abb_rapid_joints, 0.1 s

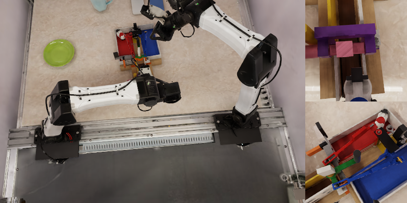R joints 37 110 102 -49 -25 -18, 347 -53 196, 14 63 -76, 90 -41 -17, 33. L joints -82 123 111 -75 -26 -86, 132 -12 119, 44 2 -90, 8 -100 2, 25. Camera -143 -11 912, 28 -2 -96, -8 -100 0
T_ROB_R: MoveAbsJ [37.1,109.9,102.3,-49.5,-24.8,-17.8], vmax, fine, tool0;
T_ROB_R: g_MoveTo 33.1;
T_ROB_L: MoveAbsJ [-82.3,123.0,110.7,-75.3,-25.9,-86.3], vmax, fine, tool0;
T_ROB_L: g_MoveTo 25.5;

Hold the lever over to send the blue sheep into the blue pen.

T_ROB_R: g_MoveTo 32.5;
T_ROB_L: MoveAbsJ [-82.4,122.4,109.8,-76.3,-26.9,-86.9], vmax, fine, tool0;
T_ROB_L: g_MoveTo 13.9;
